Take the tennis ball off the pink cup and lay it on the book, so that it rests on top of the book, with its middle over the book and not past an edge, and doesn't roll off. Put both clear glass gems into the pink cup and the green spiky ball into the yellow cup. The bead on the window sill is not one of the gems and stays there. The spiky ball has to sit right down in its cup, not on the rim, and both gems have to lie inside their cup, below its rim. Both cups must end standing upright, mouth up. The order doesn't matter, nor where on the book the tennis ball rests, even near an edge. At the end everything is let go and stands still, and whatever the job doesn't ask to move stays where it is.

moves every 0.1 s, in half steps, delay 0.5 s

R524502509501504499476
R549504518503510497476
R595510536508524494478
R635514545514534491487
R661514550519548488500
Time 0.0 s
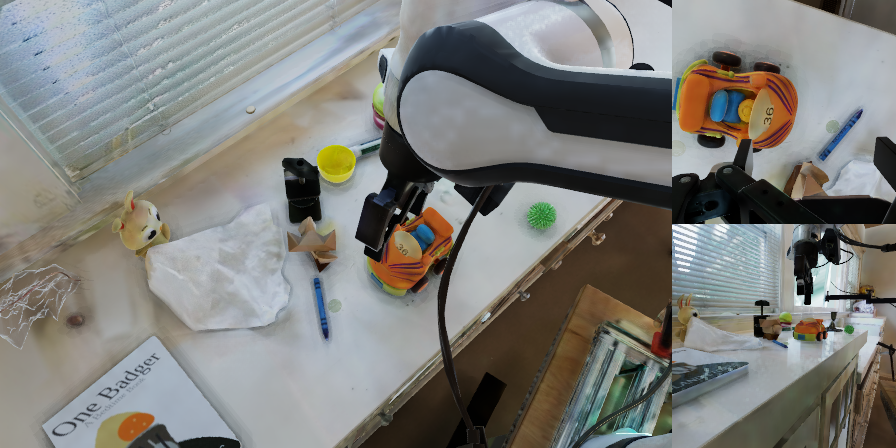C562 R519639319490596475443474422087e607541254

R669514549525556488500
R669518546526560486500
R668524545528560487500
R655530541525552488500
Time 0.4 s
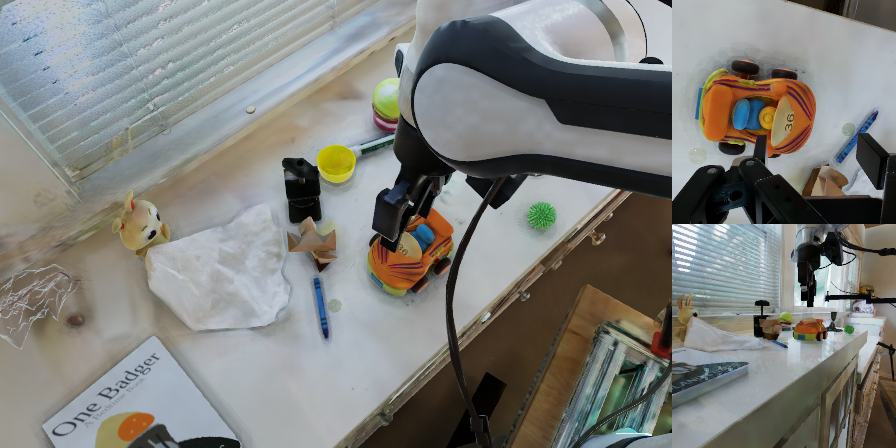C562 R525640323492597476438476425064e608541252

R643536539522546491500
R609540529517532494500
R580544522514522497500
R544532511510514498500
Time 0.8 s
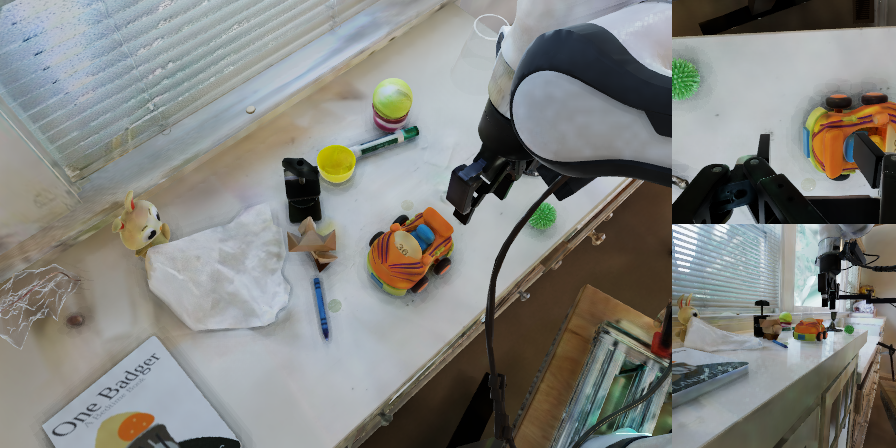C562 R550643333496599487419489443062e615543244

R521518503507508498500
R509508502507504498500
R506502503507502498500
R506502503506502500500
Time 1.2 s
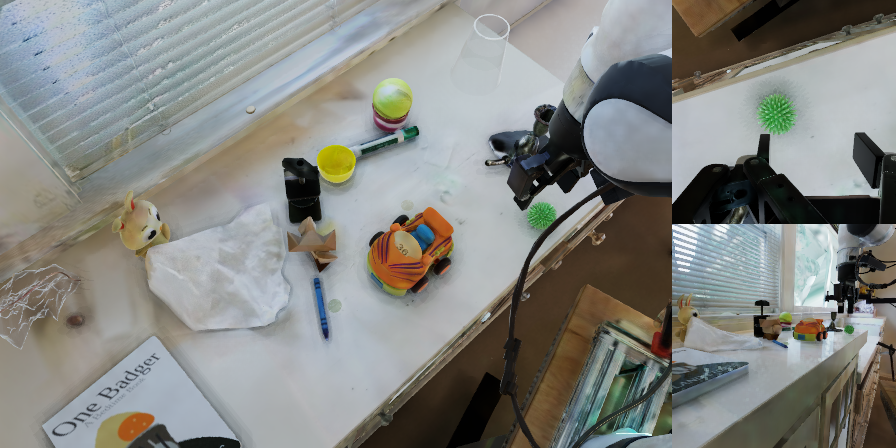C562 R569647339499600496409497460062e617544237

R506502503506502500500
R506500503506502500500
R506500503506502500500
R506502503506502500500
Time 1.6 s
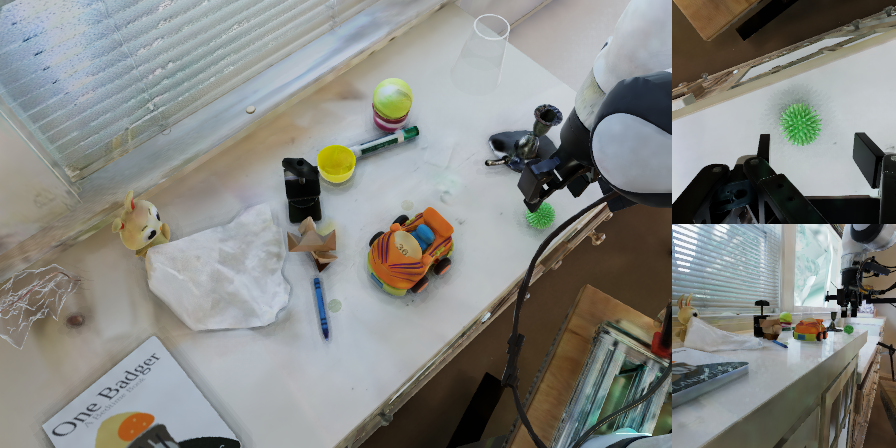C562 R574651340500600497407499464062e617544236

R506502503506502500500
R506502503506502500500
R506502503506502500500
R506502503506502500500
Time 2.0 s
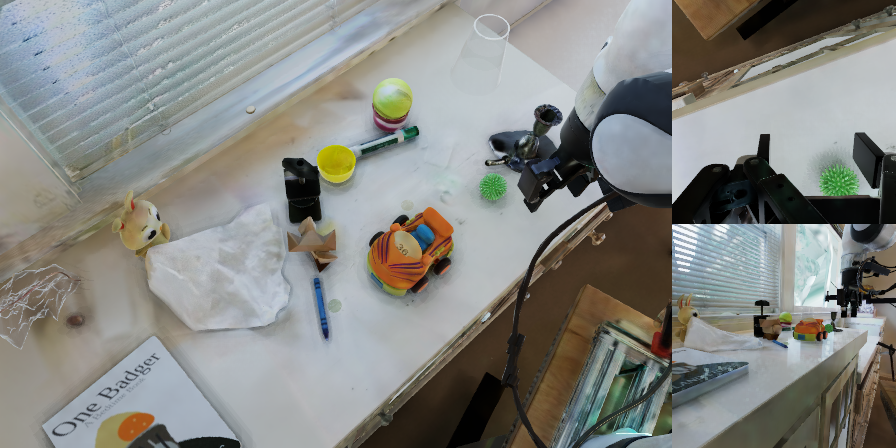C562 R574651340500600498407499464062e617544236

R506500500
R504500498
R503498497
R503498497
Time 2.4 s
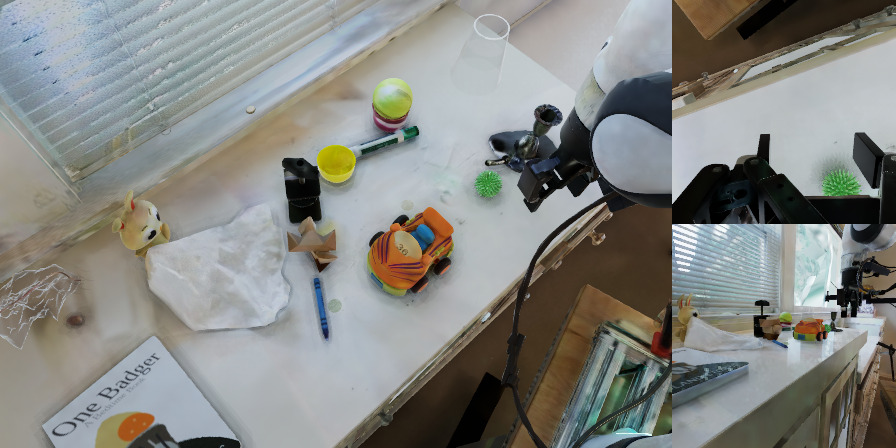C562 R574651340500600498407499464062e617545236

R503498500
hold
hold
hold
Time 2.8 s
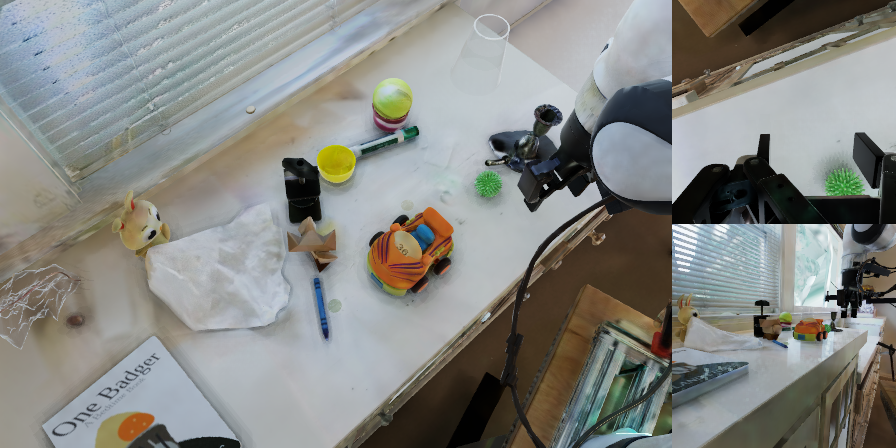C562 R575651341500600499407500464062e617545236

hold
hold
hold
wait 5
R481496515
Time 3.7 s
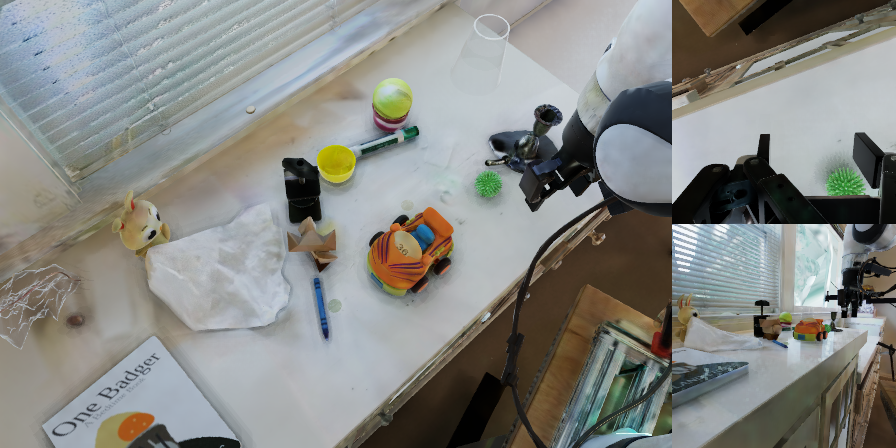C562 R575651340500600500407500464062e618545235

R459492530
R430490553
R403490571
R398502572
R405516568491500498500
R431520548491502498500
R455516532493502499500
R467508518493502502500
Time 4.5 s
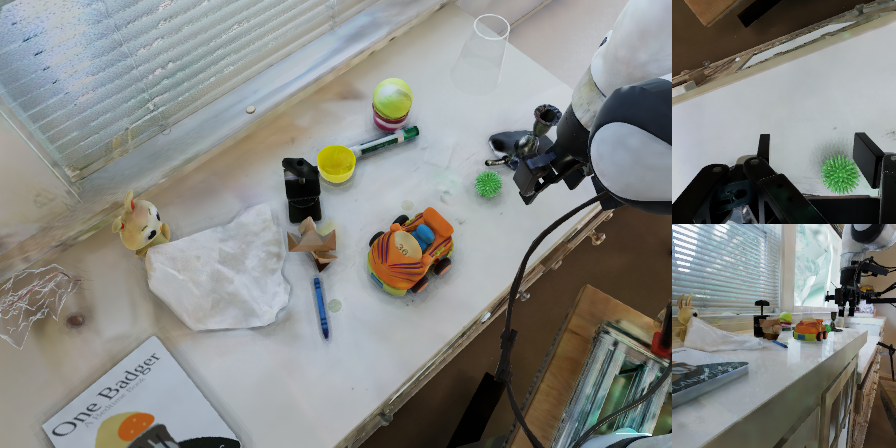C562 R572649344499600503407500464062e617544237

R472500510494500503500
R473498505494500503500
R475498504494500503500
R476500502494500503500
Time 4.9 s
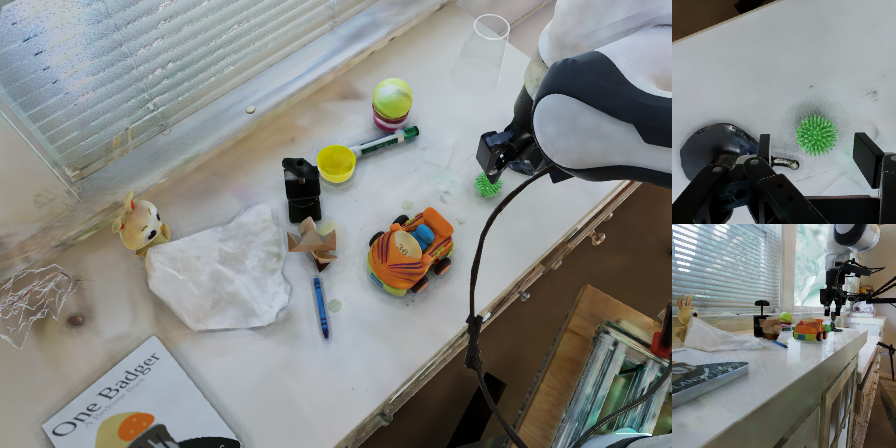C562 R562650351501600503407502464062e610542247

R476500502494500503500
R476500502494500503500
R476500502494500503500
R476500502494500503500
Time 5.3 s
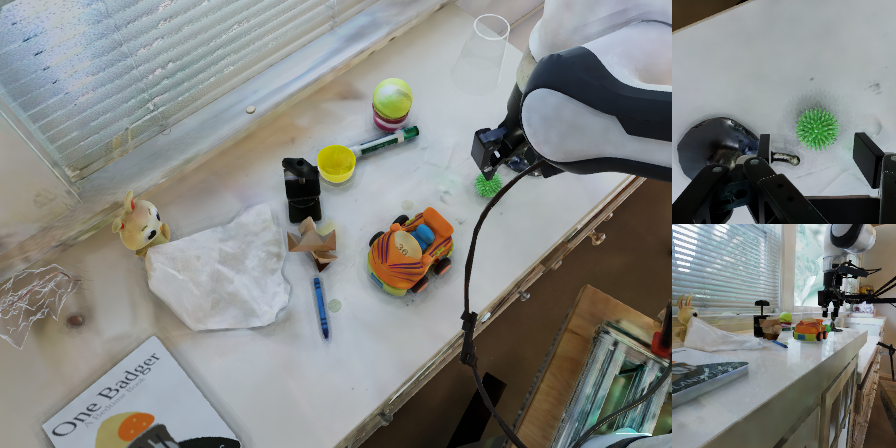C562 R562651353501600502406502465062e608541250

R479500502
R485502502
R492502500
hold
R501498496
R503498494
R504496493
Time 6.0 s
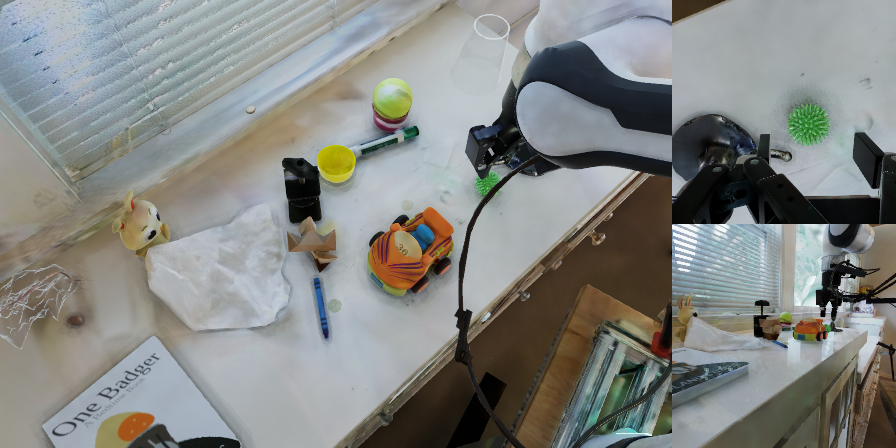C562 R559651353500600502406500466062e608541251

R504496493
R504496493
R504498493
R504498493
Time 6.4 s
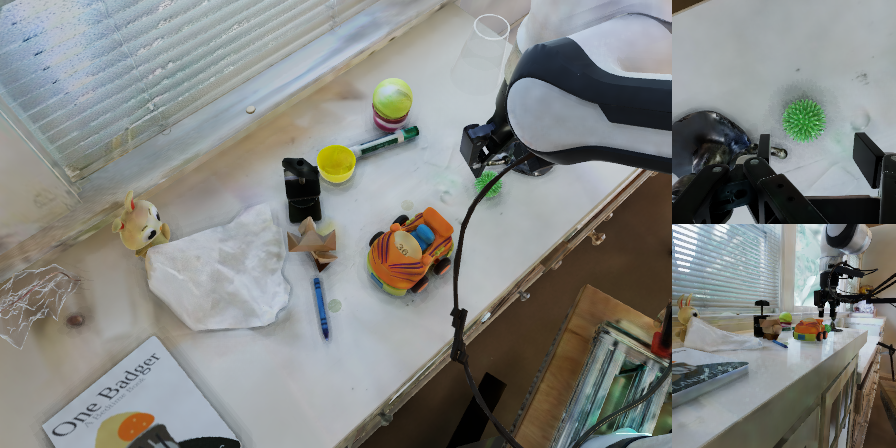C562 R558651354500600501406500466062e606541252

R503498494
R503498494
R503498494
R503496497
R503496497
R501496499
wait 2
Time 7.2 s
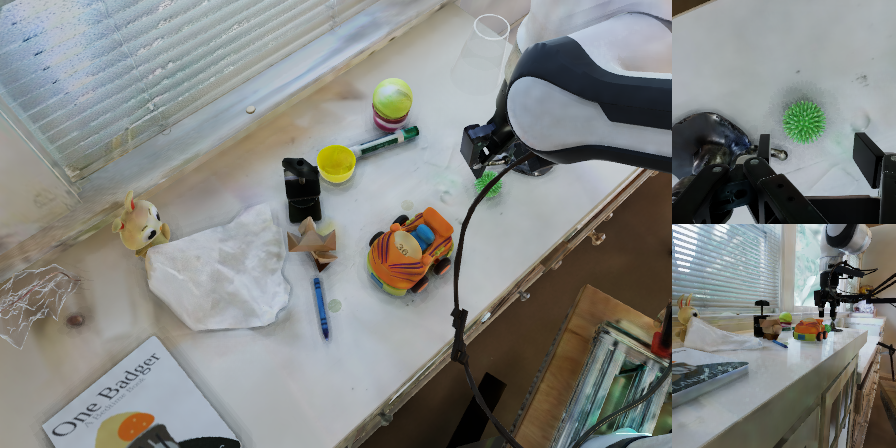C562 R558651353500600500406500466062e606541252

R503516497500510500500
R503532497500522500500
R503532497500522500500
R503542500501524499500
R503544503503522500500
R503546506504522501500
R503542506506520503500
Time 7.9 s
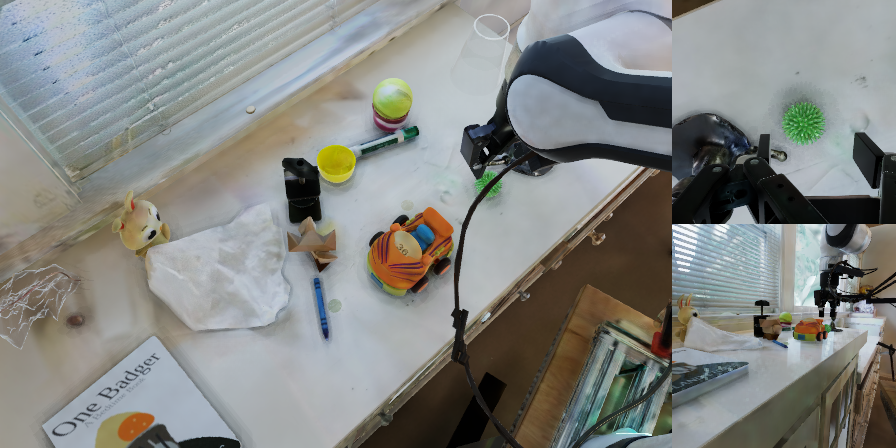C562 R558651353500600500406500466062e606541253

R505538507507516501500
R503534506507512501500
R504532504506508500500
R504530504506508500500
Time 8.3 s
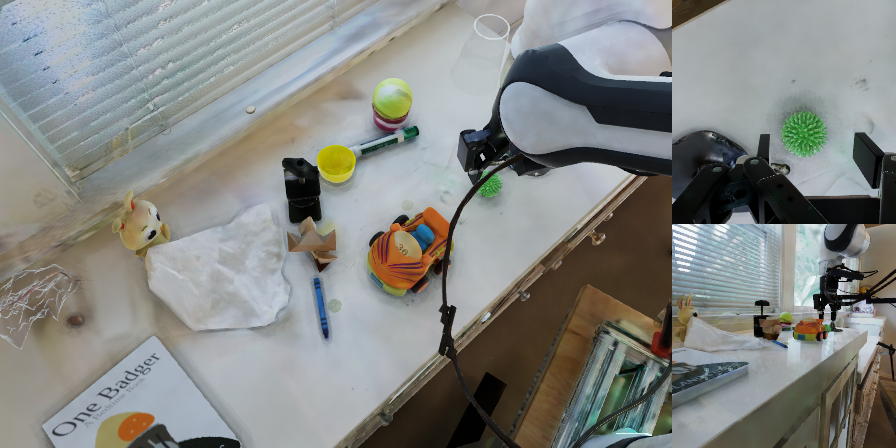C562 R558655352501600497403500474062e605541254

R504530504504508501500
R503526506506508503500
R503520506506506503500
R504516504507506501500
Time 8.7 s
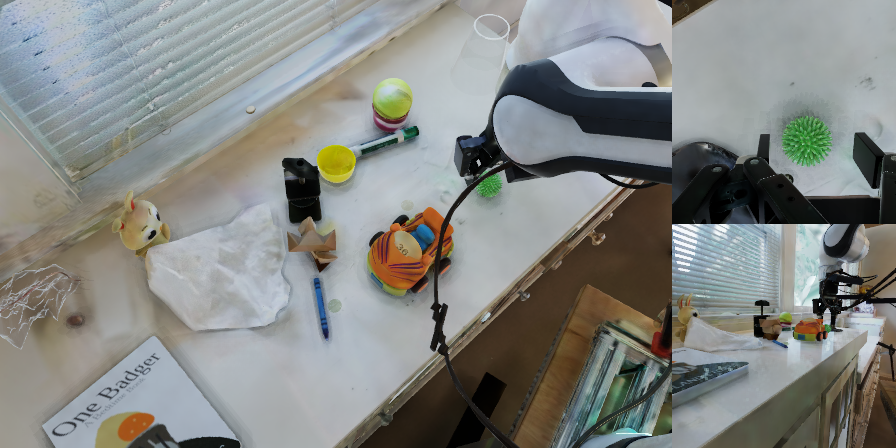C562 R558659352501600498402500478062e603541256

R504512504507506501500
R504512504507506501500
R504512504506506500500
R506512503506506500500
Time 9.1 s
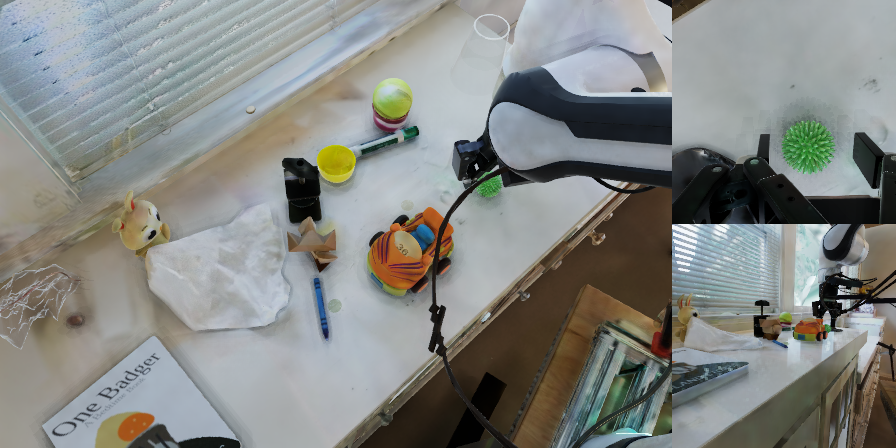C562 R558661352501600497402500479062e602541257

R506512503506506500500
R506512503506506500500
R506512503506506500500
R506512503506506500500
R506510503504504501500
R506506503
R504502501
hold
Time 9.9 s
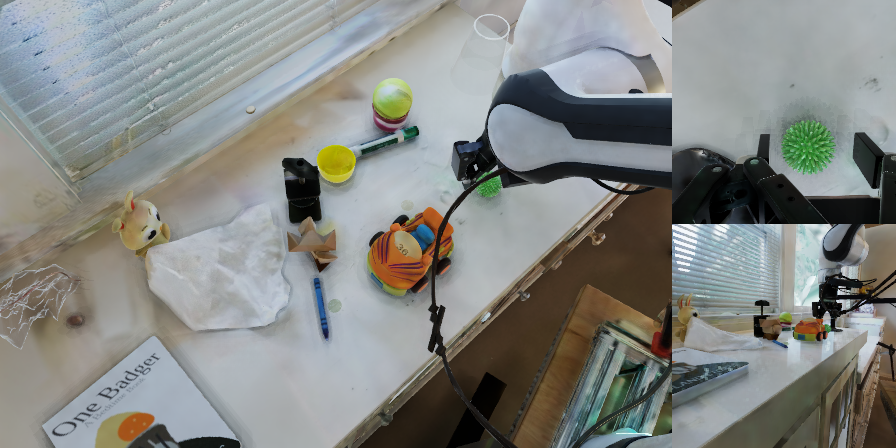C562 R558662353500600498402500479062e602541258

hold
hold
R501500501503500500460
R501500501501500499460
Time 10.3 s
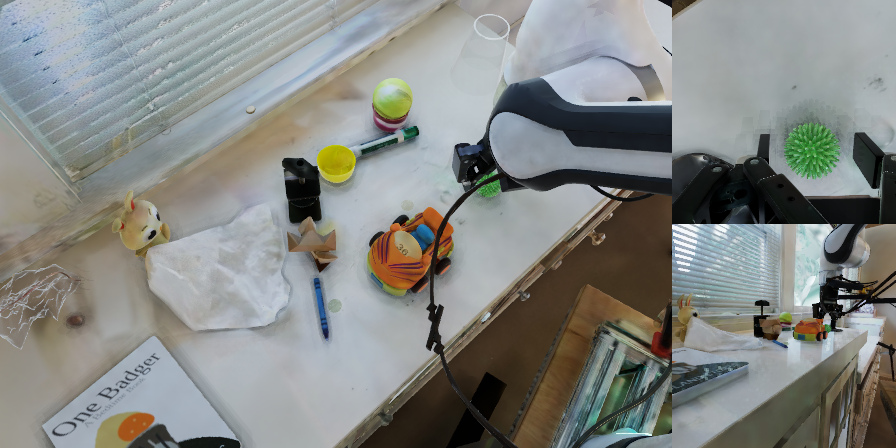C562 R558663353500600499402500481062e602541258

R501498501501500499460
R501498501501500499460
R501498501501500499460
R501498501501500499466
R504498501501500499467
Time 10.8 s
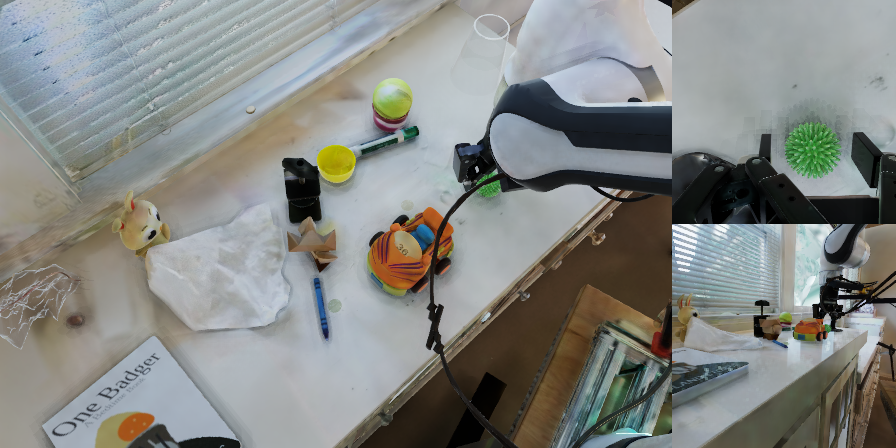C562 R558663353500600499402500481056e602541258

R504498501501500499467
R504498501
hold
hold
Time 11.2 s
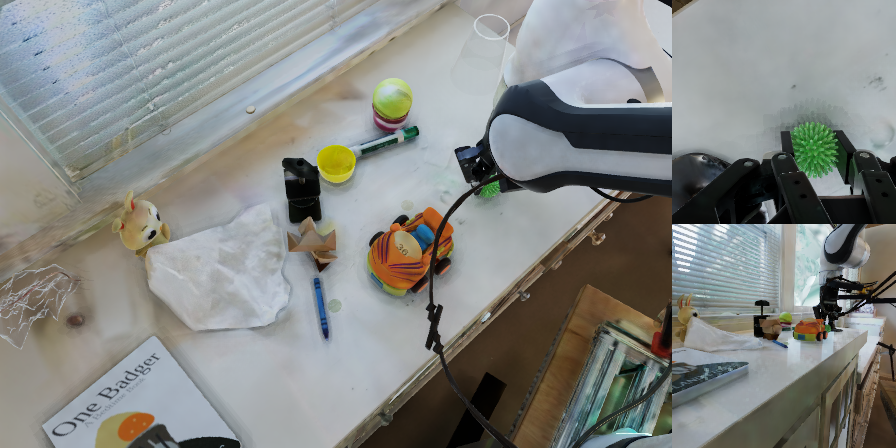C562 R558664353500600499402500481033e602541258

hold
R503476500
R501456501
R479440502
R456428503497502500490
R414430508496506499490
R377434512496510499490
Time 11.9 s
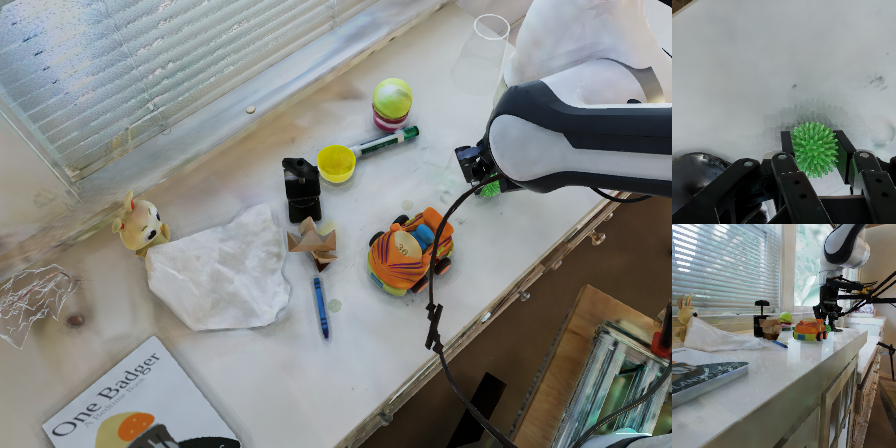C562 R558663353500600500402500481033e602541257

R343448514493514499490
R325462516490516499490
R317478522489518500490
R316486526487518499490
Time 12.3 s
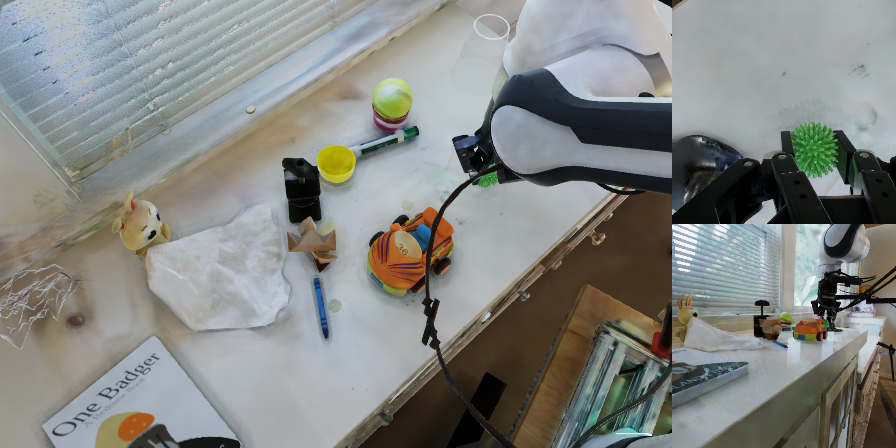C562 R555657354500600502402500482033e603541255

R327496529487516499490
R337500527487514499490
R366508521489510498490
R392514515489508498490
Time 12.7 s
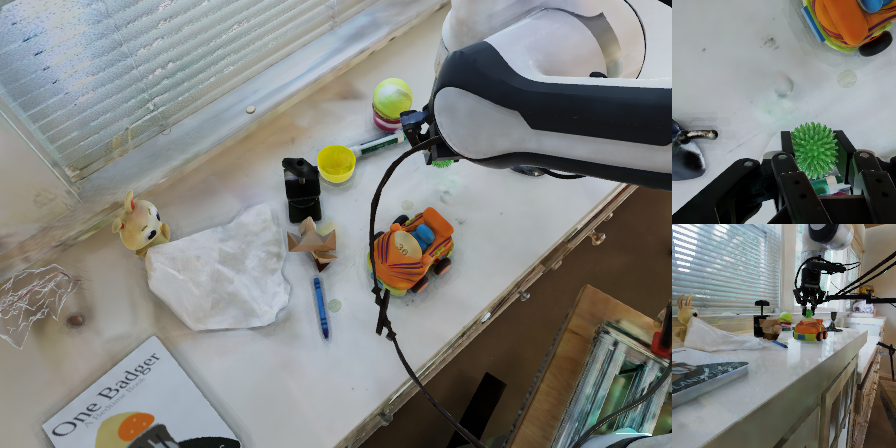C562 R535648356499600505401500489033e598541258

R428512507489504498490
R456506500487504499490
R476502497487502499490
R484498491489502500490
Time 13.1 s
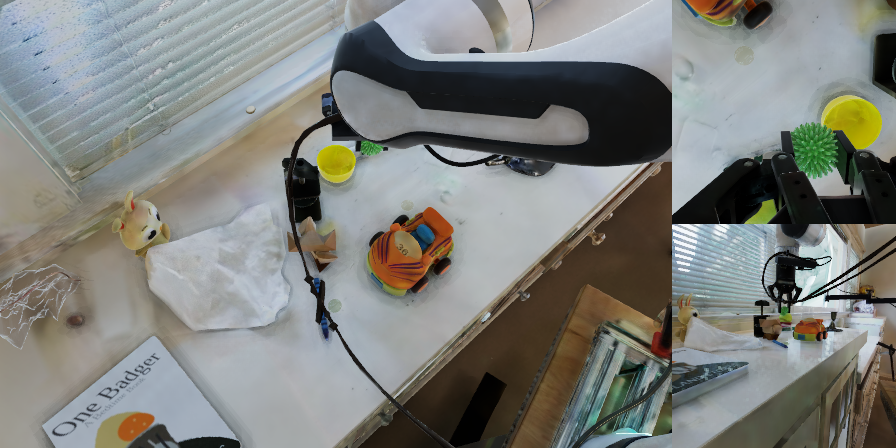C562 R511646360499600505400499496033e586543268

R487496491490500499490
R488498489490500499490
R490498488490500499490
R490500488490500499490
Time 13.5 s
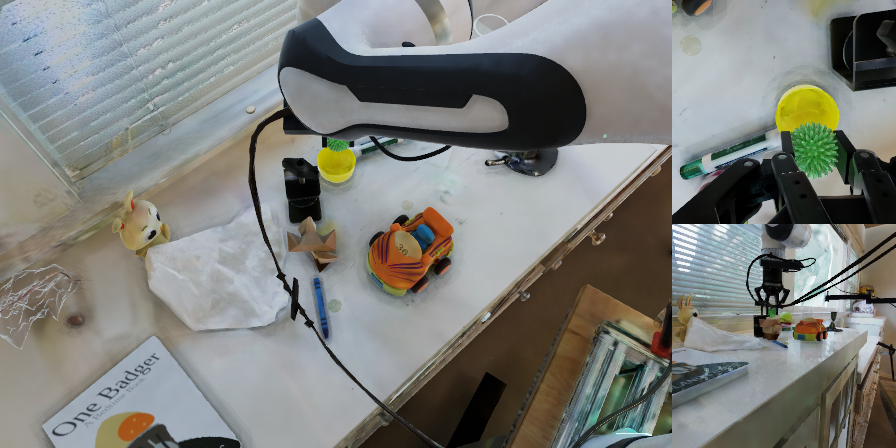C562 R502648362500600504400500498033e579546274

R490500488490500499490
R490500488490500499490
R490500488490500499490
R488500492492500500490
R490502496
R494502500
hold
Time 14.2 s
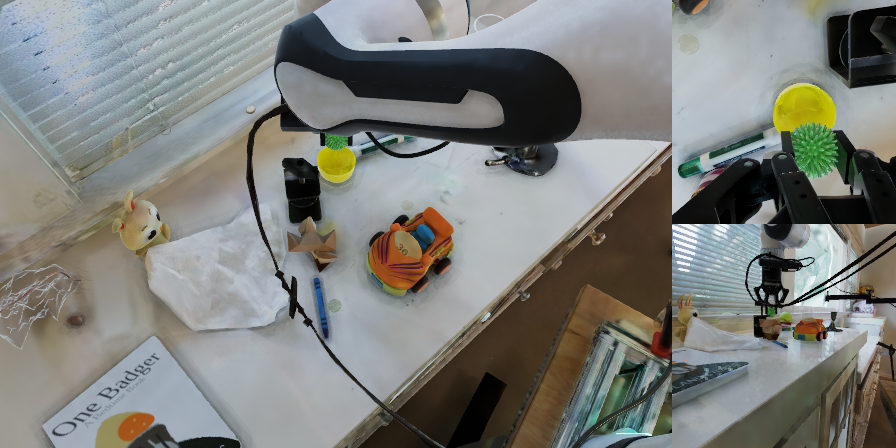C562 R502648362500600504400500499033e579546274

hold
hold
hold
R503516497
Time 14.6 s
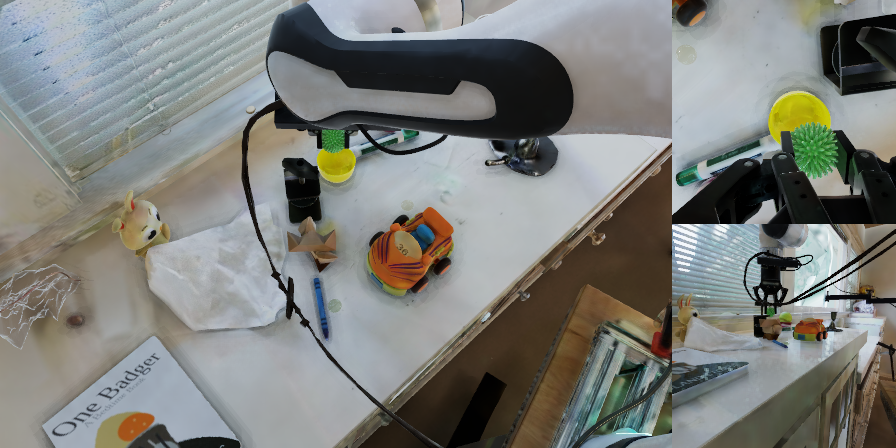C562 R501647361500600501400500500033e578546275

R508526497
R511534497
R511532497
R508530497
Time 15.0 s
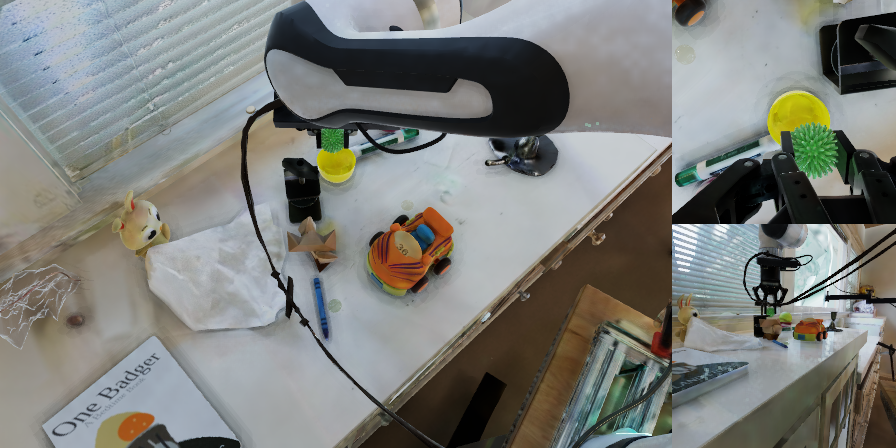C562 R500647361500600500400500500033e577547275

R504528498
R501528499504498504490
R501528499504498504490
R501528499504498504490
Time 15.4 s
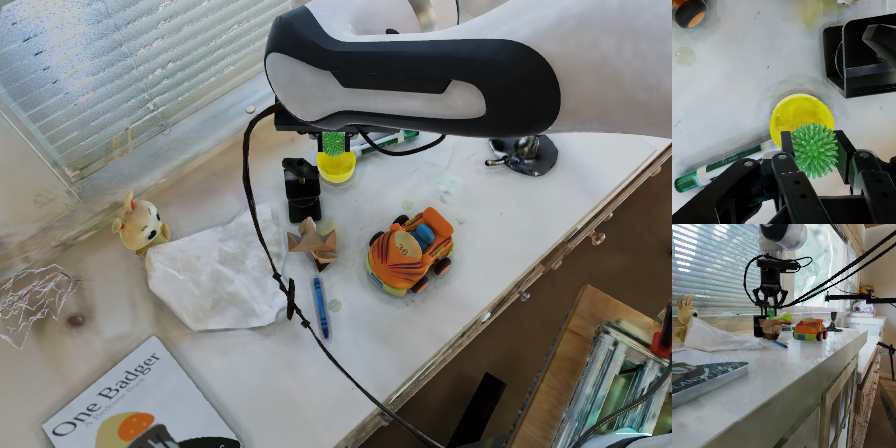C562 R501649361501600499400501500033e577547276

R500524500504498504490
R500518500506498505490
R500514500506498505490
R501510499506498505490
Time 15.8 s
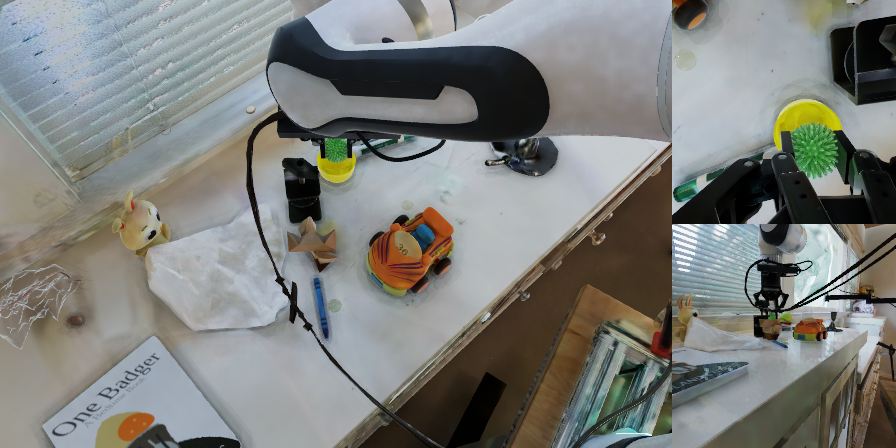C562 R502653361502600498400502500033e576548277

R503508500504498504490
R503506500504498504490
R503506500504498504490
R501506499504498504490
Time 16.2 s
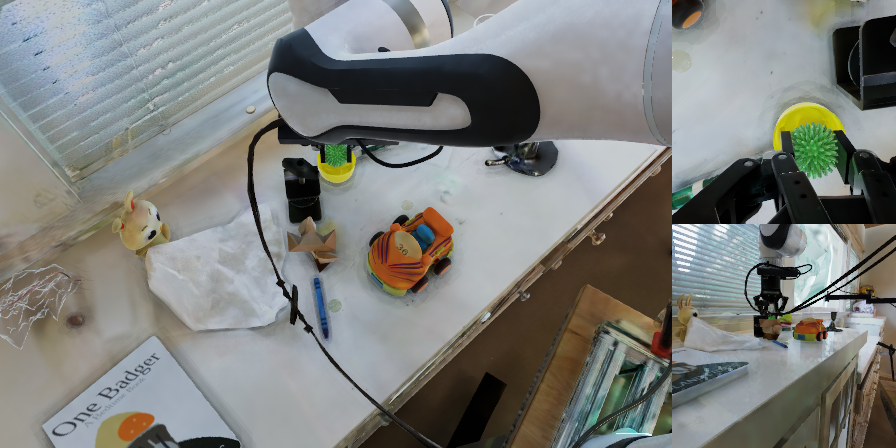C562 R502656361502600498400502500033e575548277

R501506499504498504490
R503504497
R503504497
R504502498
R506500497
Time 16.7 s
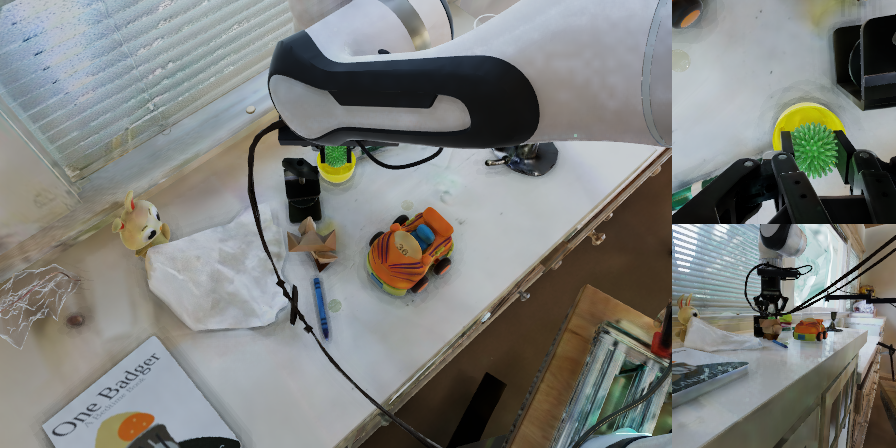C562 R502656361502600498400502500033e575548277

R504498496
R503498497
R503498497
R504498496
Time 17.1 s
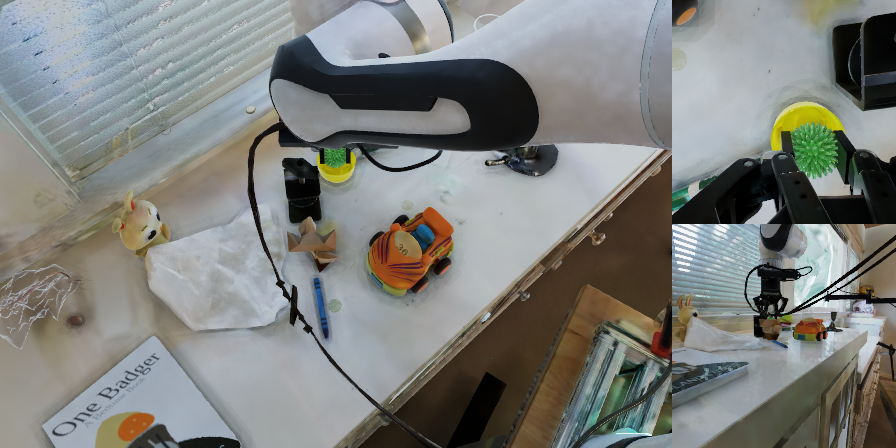C562 R501657361502600499400502500033e575548277

R504498496
R504498496
R504498496
R504498496
R504498496
R504496496
R503496497
R501496499
hold
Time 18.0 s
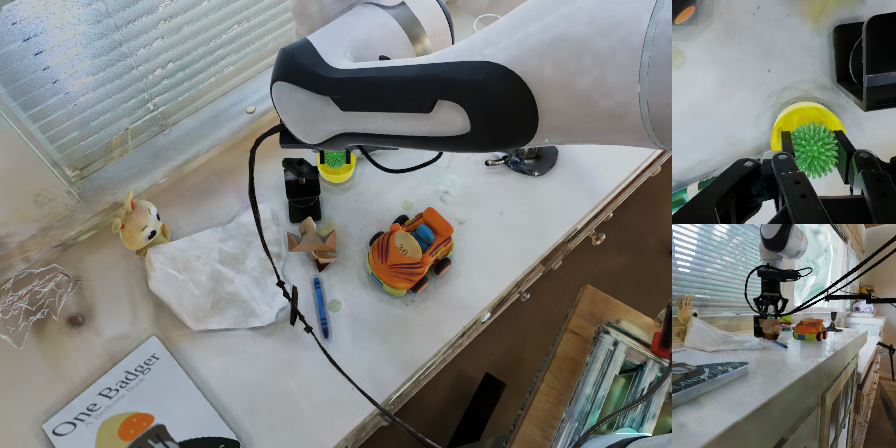C562 R501657361501600499400501500033e575548277

hold
hold
hold
hold
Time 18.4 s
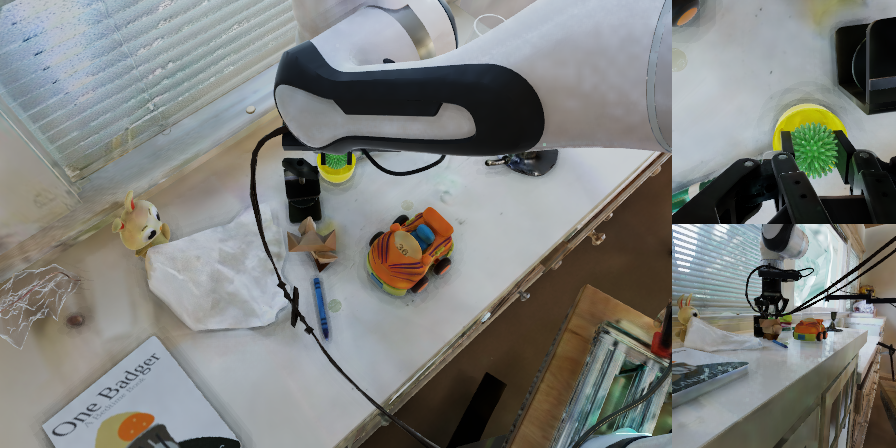C562 R502657361501600500400501499033e576548277

R500500500500500500519
R500500500500500500519
R500500500500500500519
R500500500500500500514
R500500500500500500505
hold
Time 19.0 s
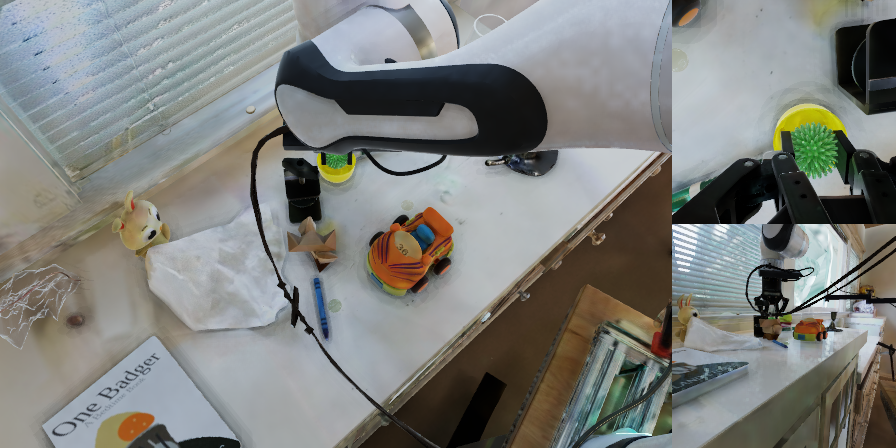C562 R502657361500600500400500499033e576547276

hold
hold
hold
hold
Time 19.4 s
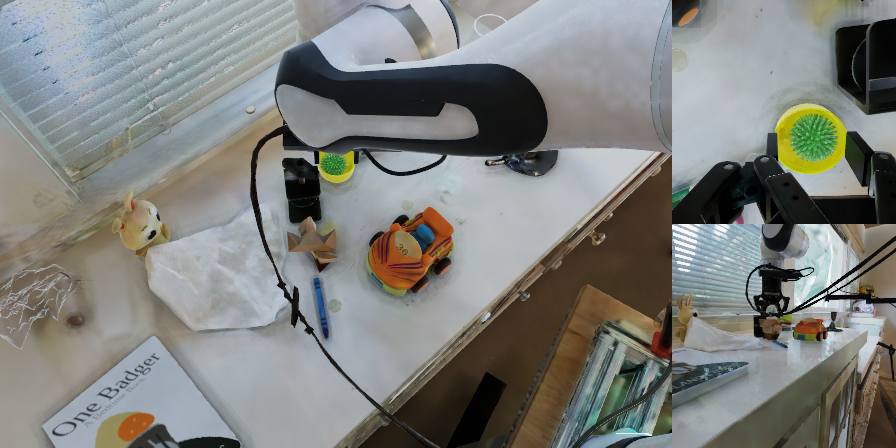C562 R502657361500600500400500499052e576547276

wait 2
R501478501
R501454501
R521436525500484500500
R540424545499468499500
R564424572497444497533
R578430590496426496533
R584440601496416496531
R582450605494412495522
